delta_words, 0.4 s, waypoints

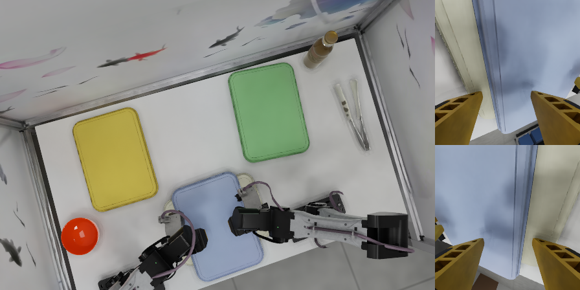R 90 1168 -147, -32 94 -11, 89 33 31, 74. L -86 1170 -208, 32 94 10, 89 -33 30, 73. Camera 1212, 0 100 7, 100 0 0

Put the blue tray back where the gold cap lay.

R right 1 down 10 away 2 tipaway 0 close 1 L left 3 down 10 away 1 ccw 1 open 1
